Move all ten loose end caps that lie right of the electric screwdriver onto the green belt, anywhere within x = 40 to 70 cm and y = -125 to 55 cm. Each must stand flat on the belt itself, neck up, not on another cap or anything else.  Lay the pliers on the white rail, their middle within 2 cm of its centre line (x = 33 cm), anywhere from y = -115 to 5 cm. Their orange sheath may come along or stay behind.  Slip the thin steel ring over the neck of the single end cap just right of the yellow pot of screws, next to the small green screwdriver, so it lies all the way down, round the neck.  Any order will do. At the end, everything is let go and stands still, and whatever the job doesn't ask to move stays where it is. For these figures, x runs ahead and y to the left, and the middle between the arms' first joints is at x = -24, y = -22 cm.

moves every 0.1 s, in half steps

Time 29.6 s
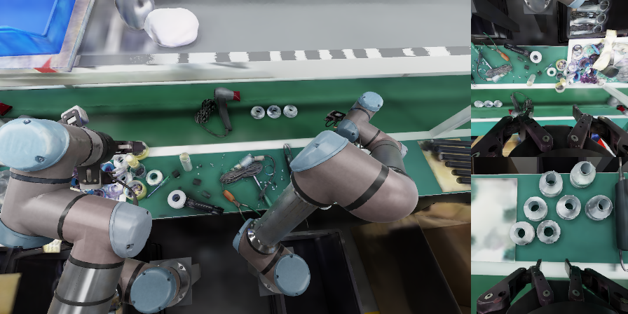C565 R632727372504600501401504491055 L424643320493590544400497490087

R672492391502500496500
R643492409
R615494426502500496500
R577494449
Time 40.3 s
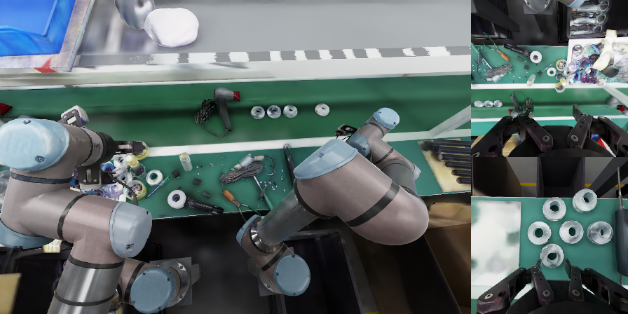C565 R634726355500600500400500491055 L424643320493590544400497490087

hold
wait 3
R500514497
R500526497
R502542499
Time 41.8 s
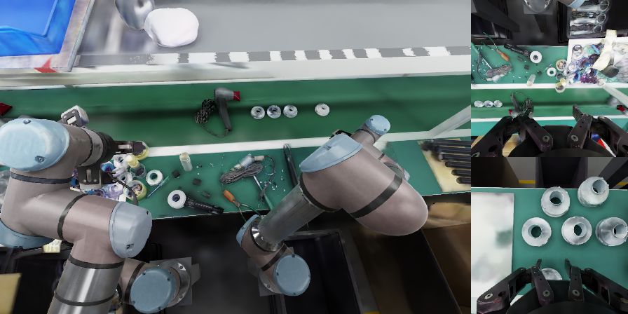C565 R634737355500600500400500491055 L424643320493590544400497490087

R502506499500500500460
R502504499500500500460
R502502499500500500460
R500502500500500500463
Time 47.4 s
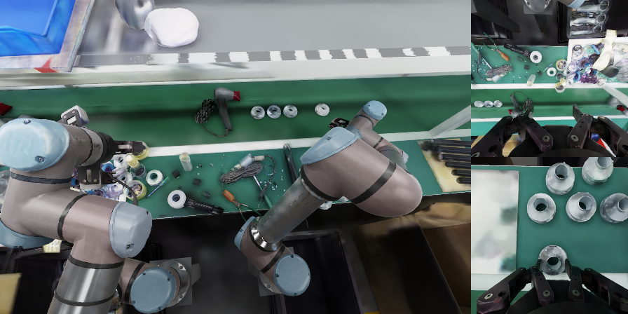C565 R635736371500600500400500491055 L424643320493590544400497490087

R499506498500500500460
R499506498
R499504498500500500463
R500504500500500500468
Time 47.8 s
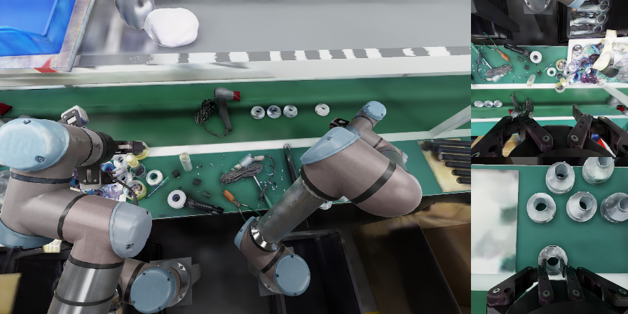C565 R635737371500600500400500491033 L424643320493590544400497490087

R499504498500500500468
R499504498500500500468
hold
hold
hold
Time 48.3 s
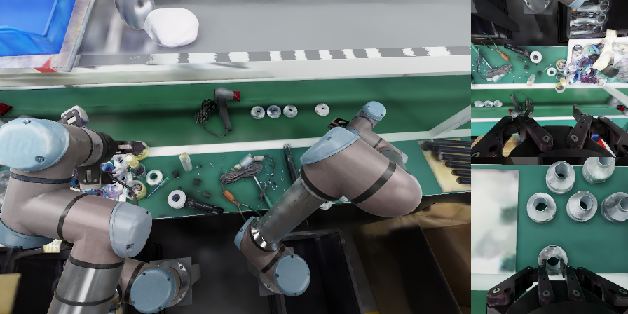C565 R635737371501600500400501491033 L424643320493590544400497490087

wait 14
R499488498
R499474498
R495450509
R492430522
R477428564
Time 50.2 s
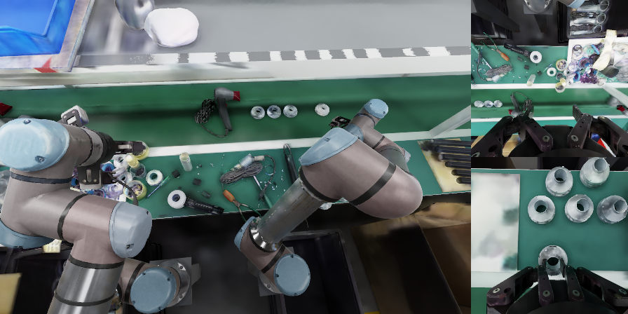C565 R635733372500600500400500491033 L424643320493590544400497490087

R460438601
R444458642
R429480671
R421496690
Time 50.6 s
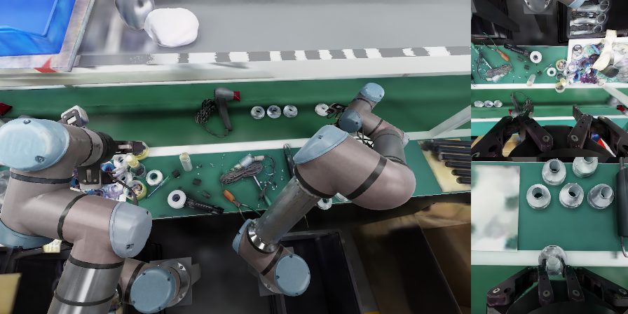C565 R630727387500600500400500491033 L424643320493590544400497490087

R415504701
R414510704
R413512705
R418516693
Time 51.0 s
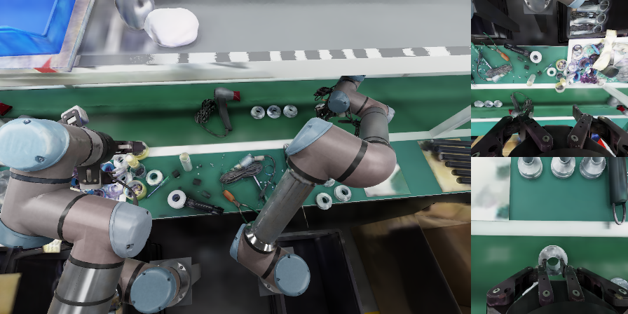C565 R620728411500600500400500491033 L424643320493590544400497490087

R421518680
R433532650
R445544623
R461550582
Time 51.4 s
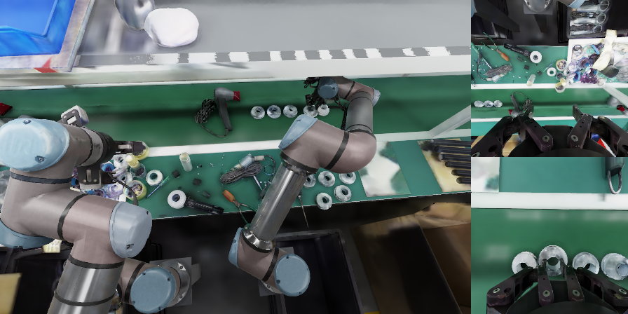C565 R613730428501600500400501491033 L424643320493590544400497490087

R474552551
R484540528500500503522
R491528515500502503522
R495514509501502502522
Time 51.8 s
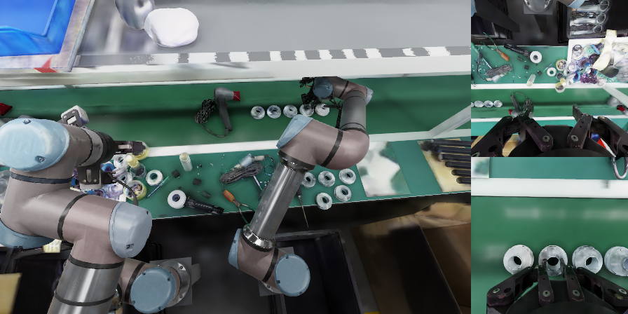C565 R610736434500600500400500491037 L424643320493590544400497490087

R497508505500500500522
R498502504500500500515
hold
hold
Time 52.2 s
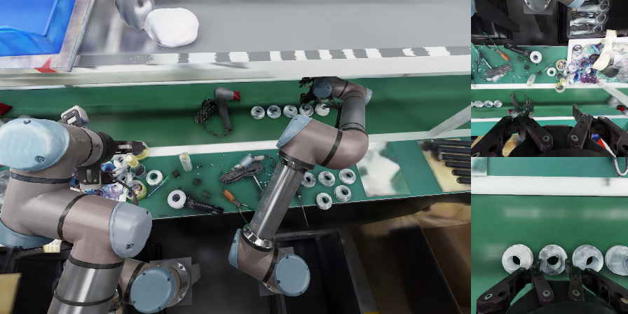C565 R610737435500600500400500491055 L424643320493590544400497490087

hold
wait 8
R502482496
R502464493
R514454460
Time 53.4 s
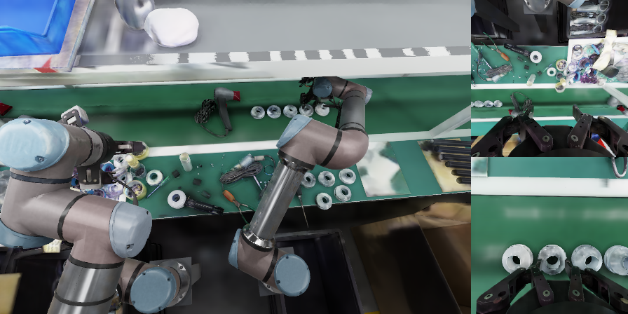C565 R610737435500600500400500491055 L424643320493590544400497490087

R526446430
R546456384
R558466349
R568474323
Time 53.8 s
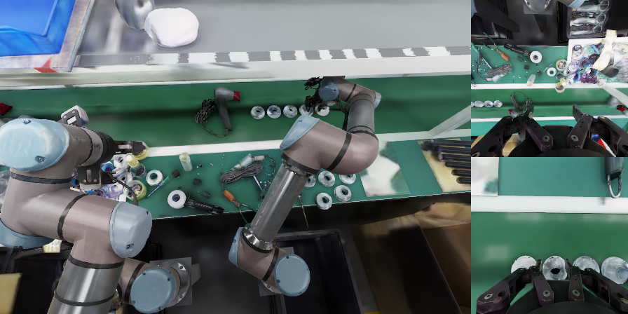C565 R613731425500600500400500491055 L424643320493590544400497490087

R573482306
R576486297
R576488294
R578490292
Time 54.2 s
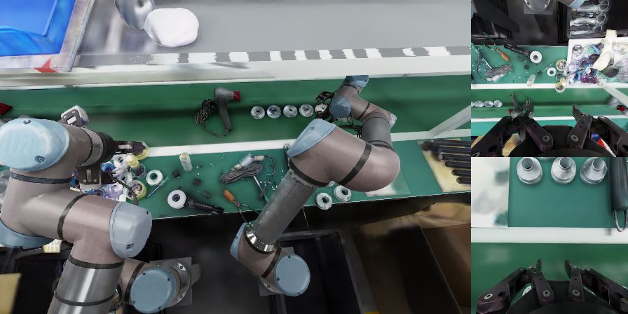C565 R623729399500600500400500491055 L424643320493590544400497490087

R576490291
R576490291
R576490291
R576490291
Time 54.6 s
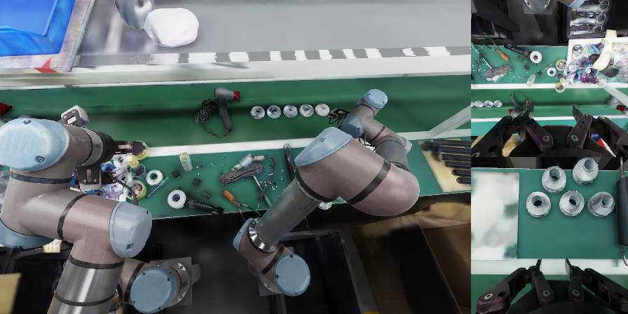C565 R633728374500600500400499491055 L424643320493590544400497490087

R578490292
R574490303
R569492314
R557492347
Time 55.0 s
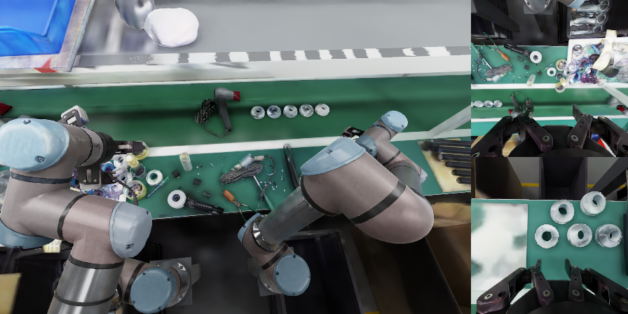C565 R642727350499600500400499491055 L424643320493590544400497490087

R546494374
R531496417
R517496448
R509498473
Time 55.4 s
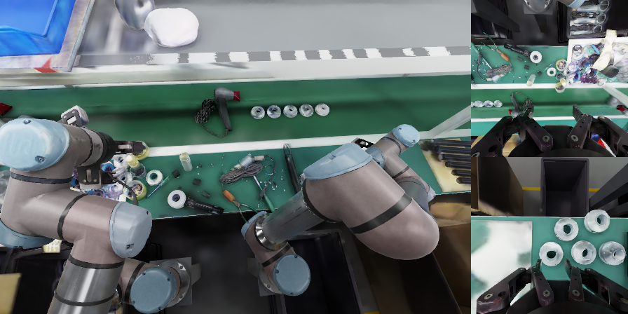C565 R646726339499600500400499491055 L424643320493590544400497490087

R504498486
R502498493
R502498496
hold
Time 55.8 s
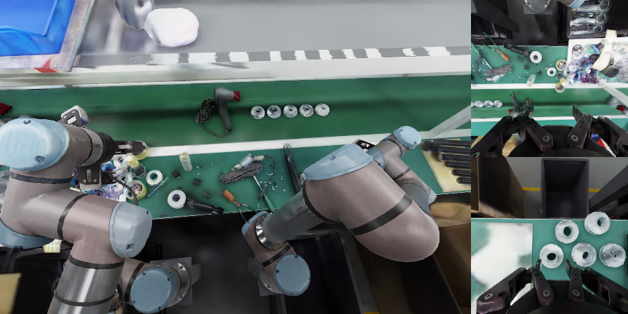C565 R646726337500600500400500491055 L424643320493590544400497490087

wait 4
R500514503
R500526503
R500542503
R498554501
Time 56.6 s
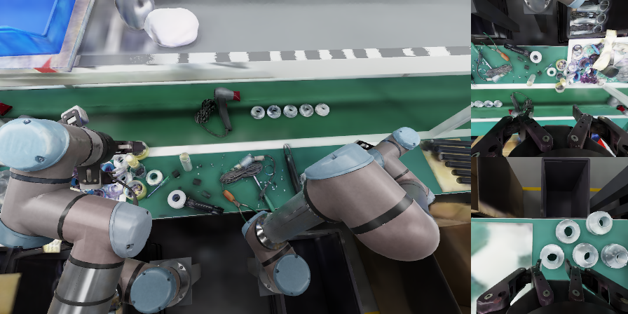C565 R647728337500600500400500491055 L424643320493590544400497490087

R498556501
R498556501
R498546501
R498538501
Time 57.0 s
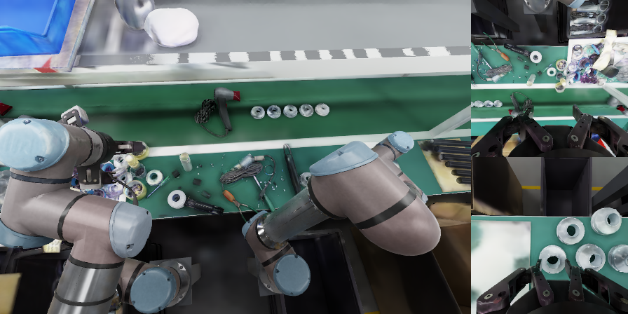C565 R647734337500600500400500491055 L424643320493590544400497490087

R498528501
R498520501
R498514501500500500460
R498508501500500500460
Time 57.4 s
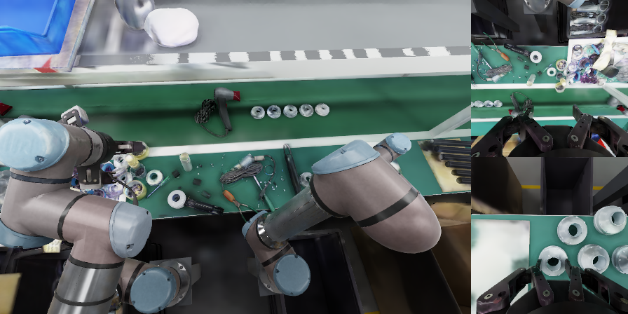C565 R647737337500600500400500491055 L424643320493590544400497490087

R498506501500500500460
R497504500500500500460
R497504500500500500463
R497504500498500501468
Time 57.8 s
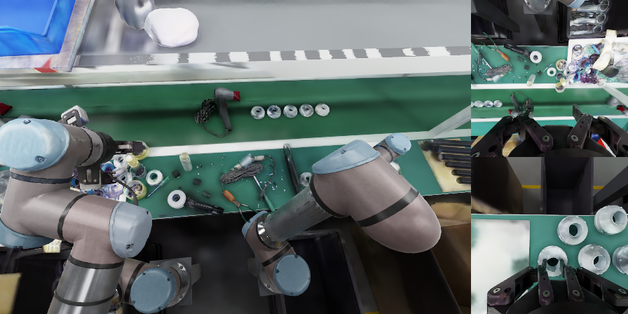C565 R647737338500600500400500491032 L424643320493590544400497490087

R497504500498500501468
R497504500498500501468
R497504500
R497504500
R497504500
R497504500
R497502500
R496502501
R496502501
R497502500
R497502500
R497504500
R497504500
R497504500
R497504500
R497502500
R497502500
R497502500
R497502500
R497488500
R497474500
R497450512
R500428526
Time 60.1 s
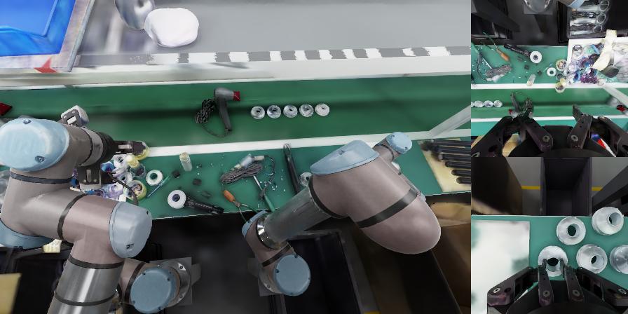C565 R647735338500600500400500491032 L424643320493590544400497490087

R499428570
R498434607
R497454651
R496474682
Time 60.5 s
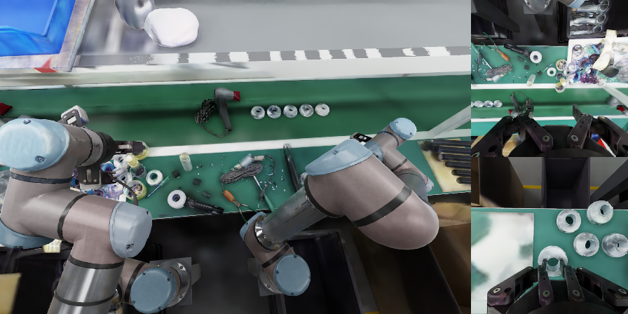C565 R647727346500600500400500491032 L424643320493590544400497490087

R495490703
R495498716
R493504723
R493506725
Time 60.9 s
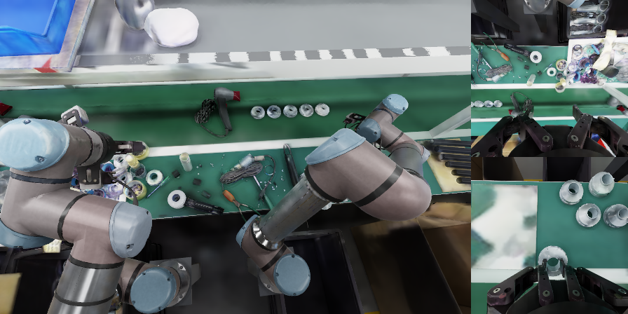C565 R647726374500600500400500491032 L424643320493590544400497490087

R493506725
R493508723
R492514708
R492522693
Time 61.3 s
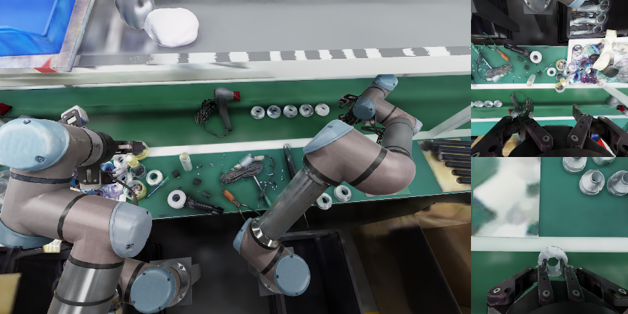C565 R647726397500600500400500491032 L424643320493590544400497490087

R492540654
R492556619
R494562576
R496562547
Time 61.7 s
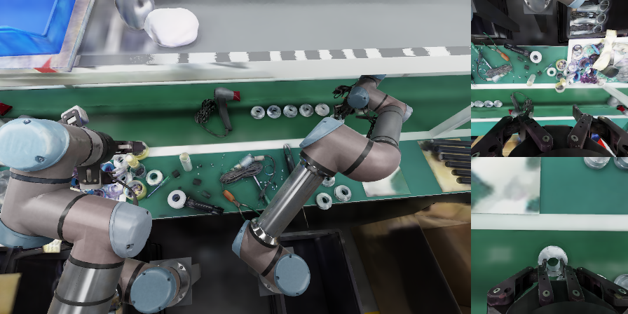C565 R646732415500600500400500491032 L424643320493590544400497490087

R497548525501500502522
R498532514501500502522
R498518507500500500522
R498510504500500500522
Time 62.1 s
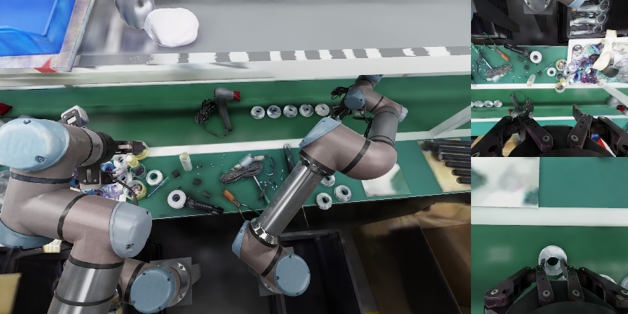C565 R646737418500600500400500491047 L424643320493590544400497490087

R497504502500500500515
R498502501
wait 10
R499484498
R498466497
R484454470
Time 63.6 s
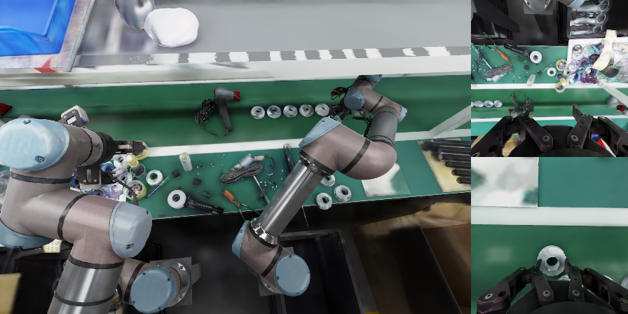C565 R646737418499600499400499491054 L424643320493590544400497490087

R469444445
R446452403
R427464369
R413474342
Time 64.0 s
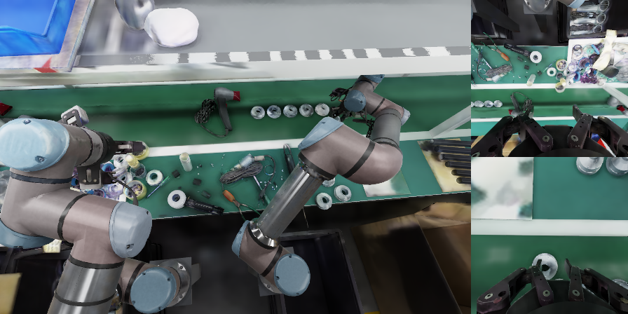C565 R640731408500600500400499491054 L424643320493590544400497490087

R403482327
R398486318
R396488315
R395490313
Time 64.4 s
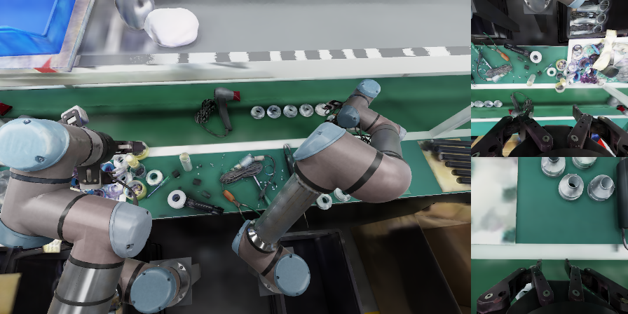C565 R628729387500600500400500491054 L424643320493590544400497490087

R395490313
R395492313
R395492313
R395492313
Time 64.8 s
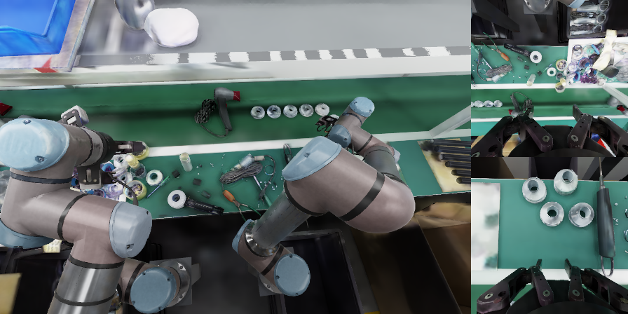C565 R615727365500600500400500491054 L424643320493590544400497490087

R395492313
R400492324
R405494335
R423496365
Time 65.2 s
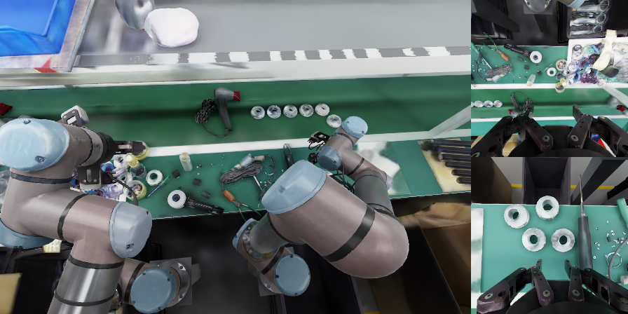C565 R603726343500600500400500491054 L424643320493590544400497490087

R438498391
R460498427
R475500456
R487500474
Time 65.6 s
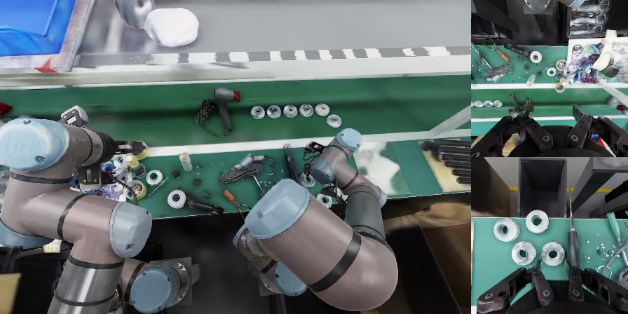C565 R597726333500600500400500491054 L424643320493590544400497490087

R493500488
R498500494
hold
hold
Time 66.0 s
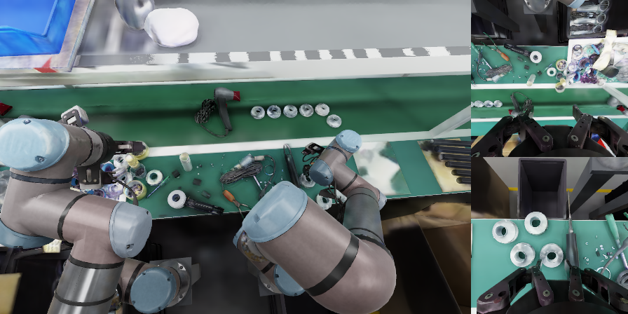C565 R597726332500600500400500491054 L424643320493590544400497490087

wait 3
R500512500
R500526500
R500542500
R500554500
R500556500
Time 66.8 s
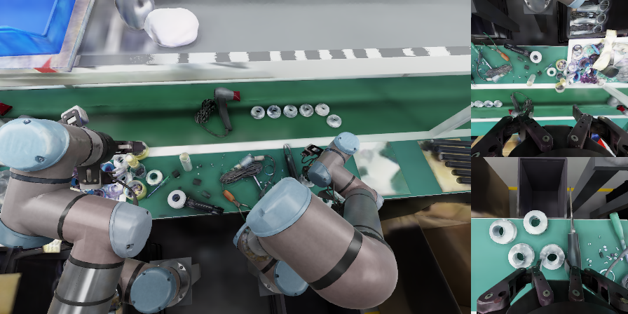C565 R597730332500600500400500491054 L424643320493590544400497490087

R500554500
R500546500
R500536500
R500526500
